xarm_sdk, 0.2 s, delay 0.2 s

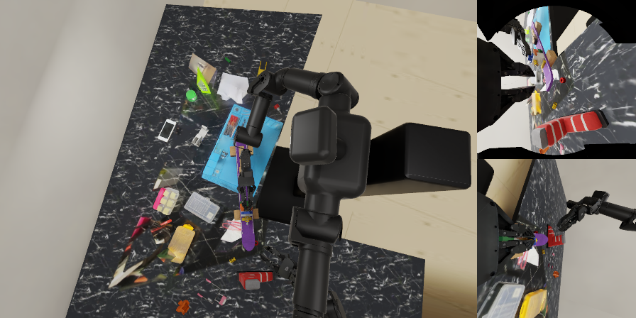R 204 220 127, -26 93 -26, 96 27 0, 8. L 88 393 153, 73 -22 -65, 29 96 0, 28. Camera 245 211 1259, 4 -19 -98, -98 -21 0
right.set_servo_cartesian([204.4, 219.9, 126.5, 179.2, -75.1, 106.7])
right.set_gripper_position(62)
left.set_servo_cartesian([87.8, 392.6, 152.8, -179.9, 49.8, 163.3])
left.set_gripper_position(218)

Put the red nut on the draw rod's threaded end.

right.set_servo_cartesian([204.4, 219.8, 126.4, 179.5, -75.1, 106.4])
right.set_gripper_position(1)
left.set_servo_cartesian([89.5, 391.6, 94.6, -179.8, 49.9, 162.9])
